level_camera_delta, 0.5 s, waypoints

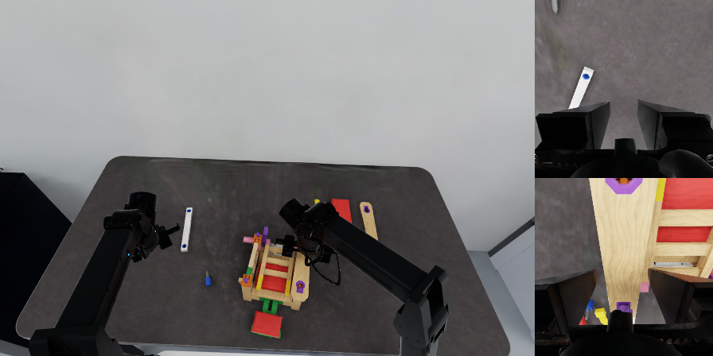R 115 759 360, 0 99 12, -98 -2 18, 55. L -310 740 371, -15 96 24, -86 -1 -52, 28. Camera 886, 1 75 66, 100 -2 0

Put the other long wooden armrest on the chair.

R540470520516499498501 L501501500500500500501
